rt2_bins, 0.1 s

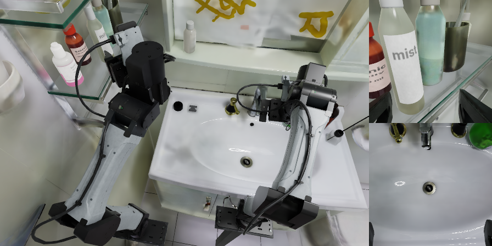R 256 -300 313, 46 -11 -88, -22 -98 1, 98. L 325 166 542, 85 53 -1, 53 -85 -1, 61. Camera -144 29 881, 57 -3 -82, -7 -100 -1

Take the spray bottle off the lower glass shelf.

0 128 128 128 128 128 128 0 132 138 128 127 127 134 115
